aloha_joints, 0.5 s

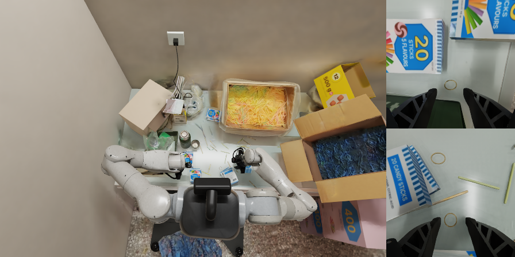R joints -92 -35 59 -107 -20 23 63, 259 -211 25, -1 28 -96, 100 4 0, 36. L joints 12 -39 39 -121 -51 55 0, 222 162 47, 0 -1 -100, -100 -7 0, 36. Camera 3 56 1378, 35 1 -94, 1 -100 -1
[0.210, -0.688, 0.689, -2.112, -0.890, 0.957, 0.004, 0.44, -1.609, -0.614, 1.026, -1.866, -0.343, 0.395, 1.091, 0.44]

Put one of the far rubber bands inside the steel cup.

[0.200, -0.752, 0.767, -2.047, -0.903, 0.887, 0.031, 0.44, -1.609, -0.614, 1.026, -1.866, -0.343, 0.395, 1.091, 0.42]
